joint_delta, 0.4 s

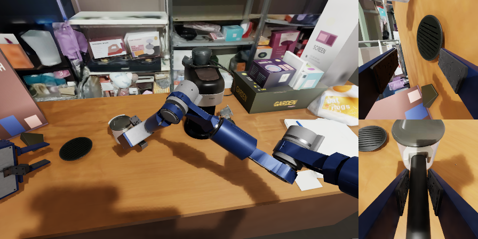R joints -31 107 38 -69 26 74 20, 561 139 99, 50 46 -73, 68 -74 0, 24. L joints -93 -90 55 -140 -48 95 122, 500 436 90, 82 -34 -46, -42 18 -89, 58. Torso joints 548. Base. Head -2 42. Camera 118 -2 557, 75 -4 -66, -5 -100 0

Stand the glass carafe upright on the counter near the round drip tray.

R545555479650550395446487 L500500500500500500500501 B500500500 E500500
